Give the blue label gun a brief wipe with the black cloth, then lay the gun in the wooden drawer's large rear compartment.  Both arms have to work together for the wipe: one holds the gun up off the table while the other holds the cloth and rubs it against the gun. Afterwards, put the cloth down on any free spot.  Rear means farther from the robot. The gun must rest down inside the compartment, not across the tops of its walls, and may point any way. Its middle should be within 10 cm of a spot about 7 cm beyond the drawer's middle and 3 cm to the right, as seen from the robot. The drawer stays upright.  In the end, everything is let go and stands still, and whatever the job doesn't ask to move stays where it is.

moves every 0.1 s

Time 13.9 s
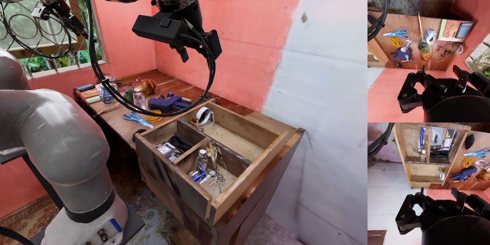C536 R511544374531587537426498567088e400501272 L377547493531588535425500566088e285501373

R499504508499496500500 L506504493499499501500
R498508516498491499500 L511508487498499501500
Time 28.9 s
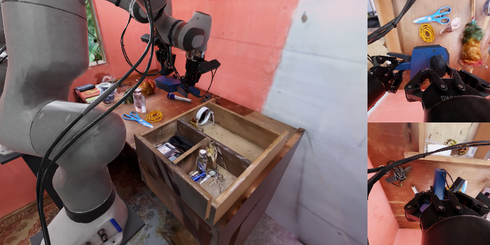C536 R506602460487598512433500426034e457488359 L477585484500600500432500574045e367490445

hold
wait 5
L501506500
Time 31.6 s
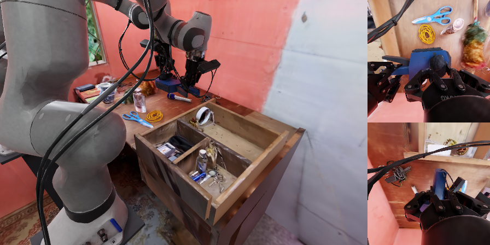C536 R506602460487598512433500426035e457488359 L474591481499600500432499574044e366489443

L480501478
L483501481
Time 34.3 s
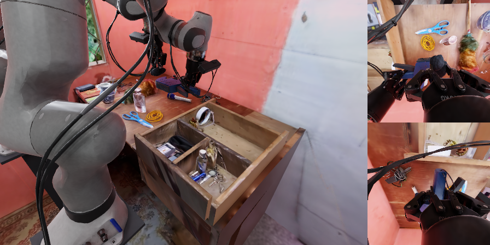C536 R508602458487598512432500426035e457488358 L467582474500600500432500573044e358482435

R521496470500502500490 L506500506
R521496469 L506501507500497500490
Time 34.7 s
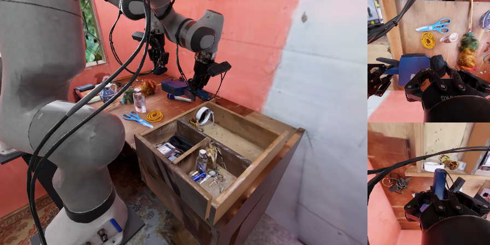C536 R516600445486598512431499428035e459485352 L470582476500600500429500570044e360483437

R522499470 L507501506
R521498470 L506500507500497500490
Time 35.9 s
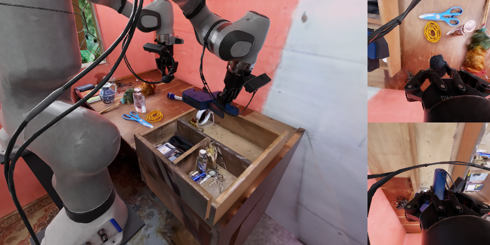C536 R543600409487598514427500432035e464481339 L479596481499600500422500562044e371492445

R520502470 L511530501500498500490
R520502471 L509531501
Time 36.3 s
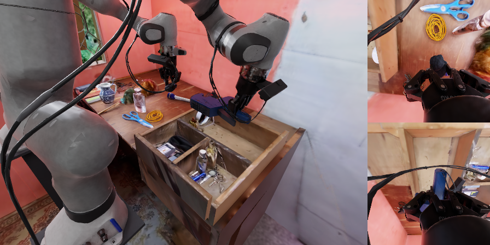C536 R551600397487598514426500433035e466481337 L482609481499600499421500561044e376498448

R521503471500501500490 L507533500
R521504472 L506533501
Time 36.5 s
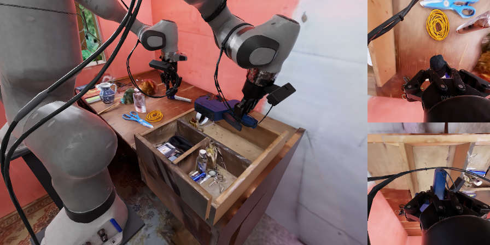C536 R555601390487598514426500433035e467481337 L483615481499600499421500561044e379501449

R522504472500501501490 L505533501
R520504474500502501490 L504531500
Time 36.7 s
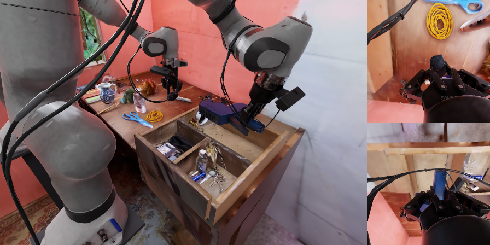C536 R560601384487598514425500434035e469482337 L484622481499600499421500561044e381504450

R513503484 L503519500
R504501495 L502516501
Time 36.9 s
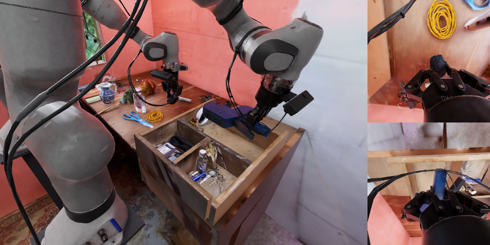C536 R562602381487598514424500435035e470482337 L484626481499600499421500561044e383506451

R499500503 L501516502
L501520501
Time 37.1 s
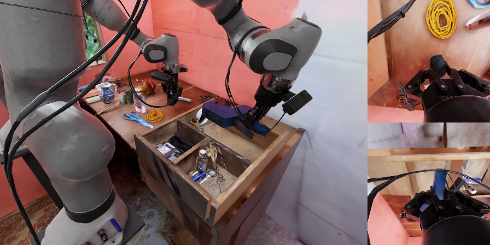C536 R562602382487598514425500434035e470482337 L484629481499600499421500561044e383507451

L502517500
L502509500
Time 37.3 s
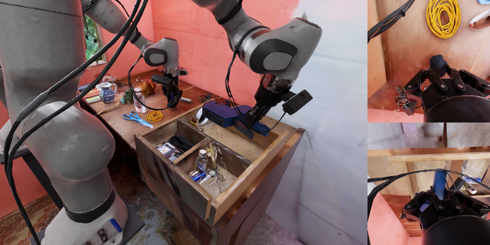C536 R562601382487598514425500434035e470482337 L484632481499600499421500561044e384509452

L501507501
L501508501
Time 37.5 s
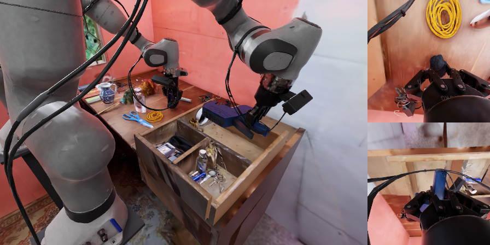C536 R562602382487598515424500434035e470482337 L484634481499600499421500561044e385509452

L501510501
L502509500
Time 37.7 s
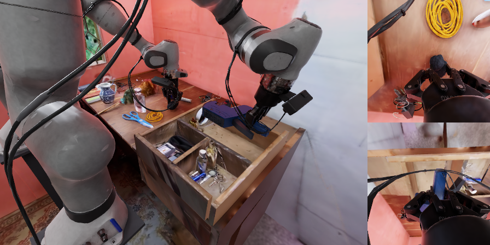C536 R562602382487598514424499435035e470482337 L484635481499600499421500561044e385510452

L501508500
L501507501
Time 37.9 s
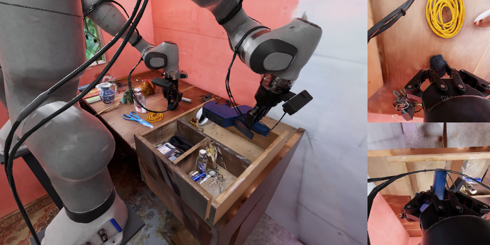C536 R562602382487598514424499435035e470482337 L484636481499600499421500561044e386511452

L501504501501500499527
L501502501501500500527
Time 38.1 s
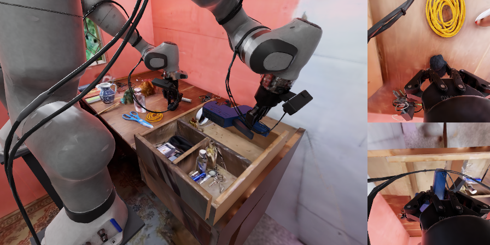C536 R562602382487598514424499435035e470482337 L484637481500600500421500561047e386511452

L501502500500500500527
L500501500500500500520
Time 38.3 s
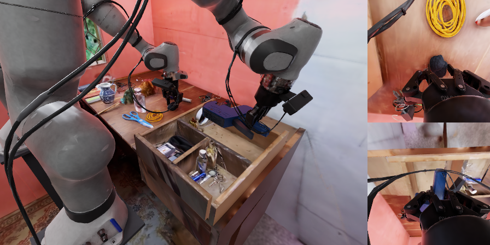C536 R562602382487598514424499435035e470482337 L484637481499600500421500561059e386511452

L500501500500500500511
hold
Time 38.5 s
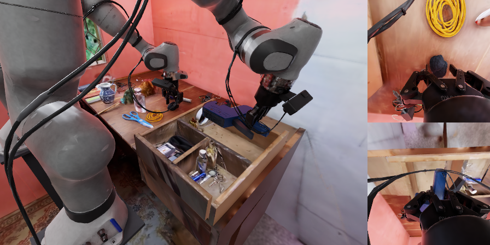C536 R562602382487598514424499435035e470482337 L484637481499600500421500561070e386511452

hold
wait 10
R500510500 L501489500
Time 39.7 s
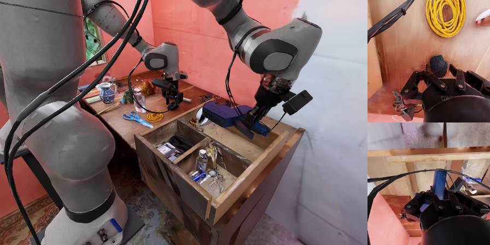C536 R562602382487598514424499435035e470482337 L484637481500600500421500561070e386511452

R501520500 L501478500
R502530500 L499466499
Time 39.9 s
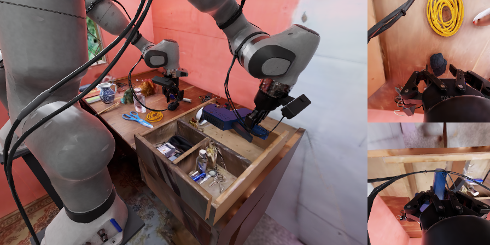C536 R562607382486598514424499435035e472484339 L485632481500600501421499561070e385509451

R501531500 L497462498
R500524500 L497469498
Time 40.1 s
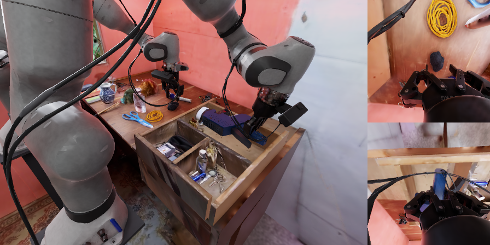C536 R562613382486598514424499435035e474486342 L485624481500600501421499561070e383505450

R500522500 L498470499
R501524501 L498468499
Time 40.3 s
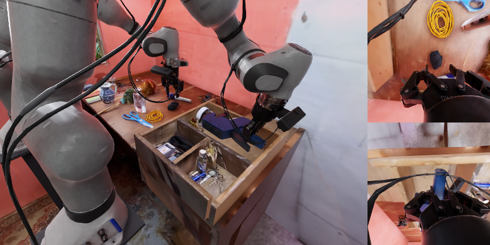C536 R562617382486598514424499435035e476487344 L485619481500600501421499561070e381503449

R500524501 L498467499
R500524500 L497466498
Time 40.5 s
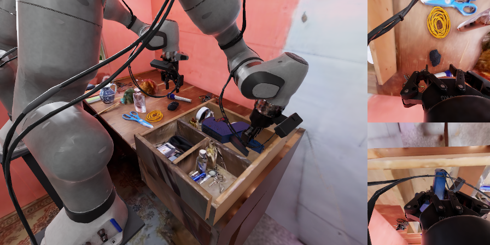C536 R562623382486598514424499435035e478489346 L485611481500600501421499561070e379500447

R500521500 L498467498
R500520500 L498469499
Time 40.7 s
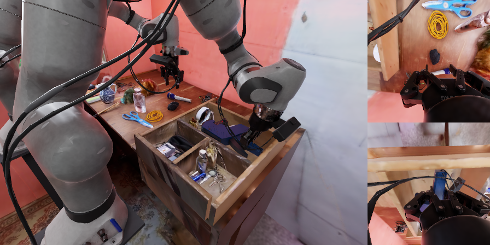C536 R562627382486598514424499435035e480491347 L485605481500600501421499561070e377498446

R500517500 L495468499499500500506
R501512501 L493470499499500500506
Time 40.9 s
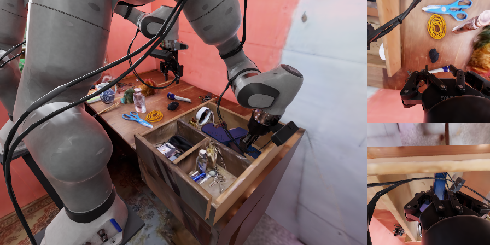C536 R562630382487598514424499435035e481492348 L484599481500600501420500561074e375496445

R501508501 L492471499499500500505
R501506500 L494482498
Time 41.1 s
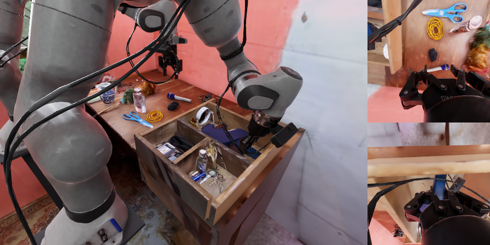C536 R562632382487598514424499435035e482493349 L483593482500600500420500560076e373494444

R500505500 L494488498499500501512
R500505501 L494490498499500501512
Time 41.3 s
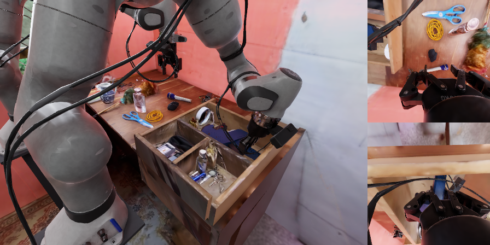C536 R562632382487598514424499435035e482493349 L482592481500600500420500560080e372493443

R500505500 L493485499500500500511
R500505500 L493486499
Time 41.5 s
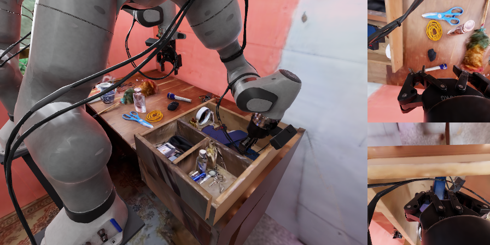C536 R562634382487598514424499435035e483494350 L481588481500600501420499560088e371492443

R500503500 L493491498
R500503500 L495494499
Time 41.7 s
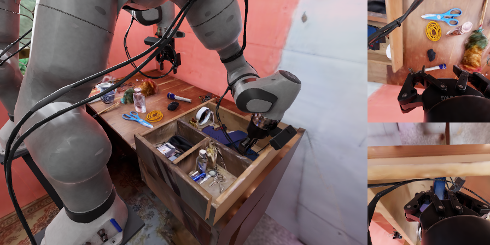C536 R562634382487598514424499435035e483494350 L480587481500600501420499560088e370491442

R500503500 L496492499
R500503500 L495492498
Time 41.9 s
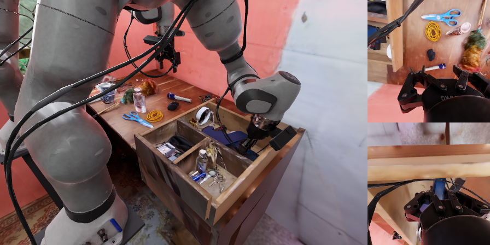C536 R562635382487598514424499435035e483494350 L480585481500600501420500560088e369490442

R500503500 L495492498
R500502500 L496495498
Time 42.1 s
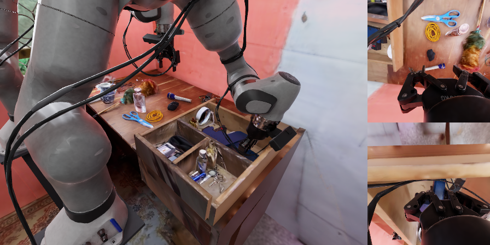C536 R562635382487598514424499435035e483494350 L479584481500600501420499560088e369490441

R500501500501500500514 L497497499
R500500501501500500509 L498499499
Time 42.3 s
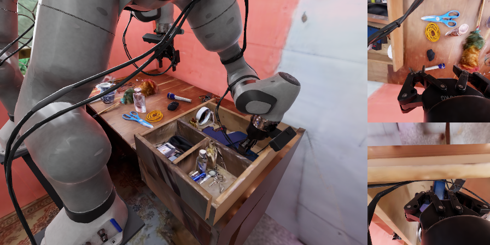C536 R562635382487598515424499435037e484495350 L479584481500600501420499560088e369489441

R500500500500500500509 L498499499
L498499498
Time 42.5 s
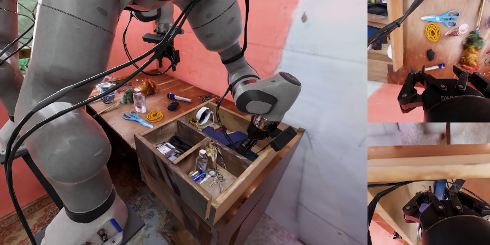C536 R562635382487598515424500435043e484495350 L479584481500600501420500560088e369489441

R499501499 L498499498
R499501499 L498499499
R499501499 L498499499
R499502499 L498499499
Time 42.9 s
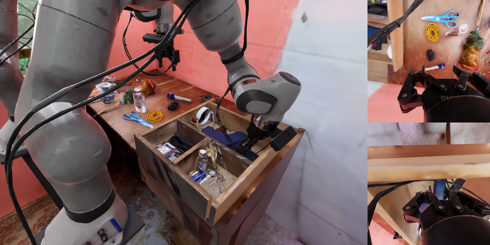C536 R562635382487598515424500435043e484495350 L479584481500600501420500560088e369489441

R499502499 L498499498
R499501499 L498499498
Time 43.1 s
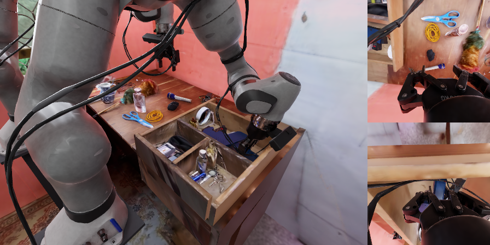C536 R562635382487598515424499435043e484495350 L479584481500600501420500560088e369489441

hold
hold
hold
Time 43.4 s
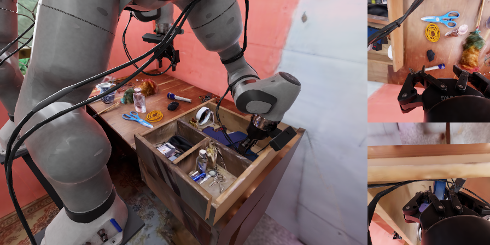C536 R562635382487598515424499435043e484495350 L479584481500600500420500560088e368489441

hold
hold
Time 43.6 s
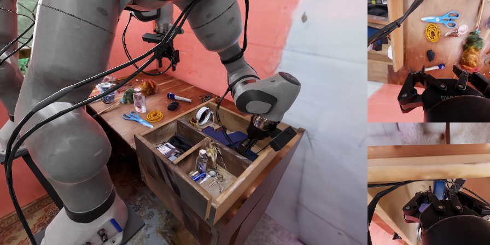C536 R562635382486598514424499435043e484495350 L479584481500600500420500560088e368489441

hold
R500488500
R500476500
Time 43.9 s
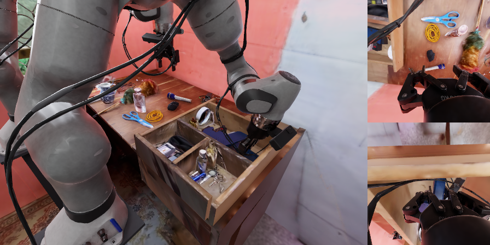C536 R562634382487598514424499435043e484494350 L479584481500600500420500560088e368489441

R499457499
R498448498
